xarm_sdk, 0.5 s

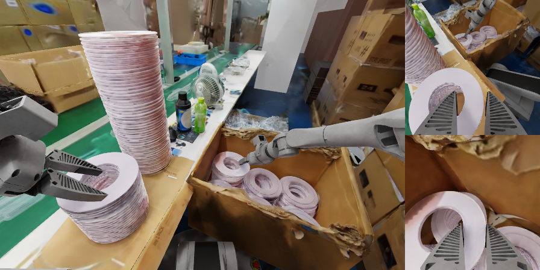R 533 -219 -122, 51 22 -83, 18 -97 -15, 50. L 122 263 229, 33 -42 -85, -84 -54 -6, 65. Base. Camera -113 26 543, 81 -1 -59, 0 -100 2
right.set_servo_cartesian([532.7, -218.8, -122.2, -169.6, -32.1, 4.7])
right.set_gripper_position(358)
left.set_servo_cartesian([122.2, 263.1, 229.4, -175.7, -31.8, -59.6])
left.set_gripper_position(461)
base.move(0.0, 0.0, 0.0)

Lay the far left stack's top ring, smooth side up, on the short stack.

right.set_servo_cartesian([461.4, -208.8, -33.6, -157.1, -25.2, -1.0])
right.set_gripper_position(283)
left.set_servo_cartesian([138.5, 268.7, 288.0, -168.8, -40.3, -59.8])
left.set_gripper_position(468)
base.move(-0.1, 0.0, 0.0)
